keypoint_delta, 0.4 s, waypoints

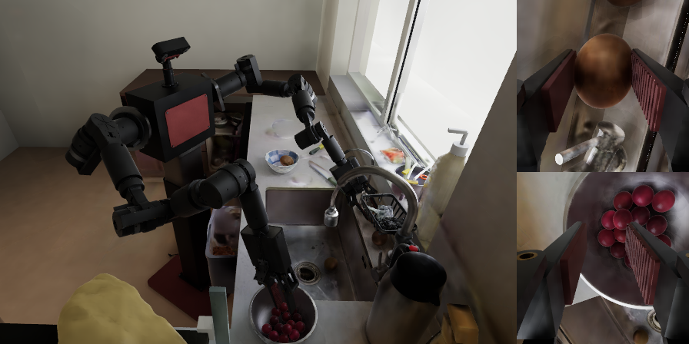R 64 695 445, 27 94 -21, -78 34 53, 31. L 411 764 854, 54 79 -30, -84 50 -21, 41. Camera 824, 0 57 82, 100 0 0

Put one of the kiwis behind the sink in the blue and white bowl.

R500500500504498498497501502 L390414498443511499445547507
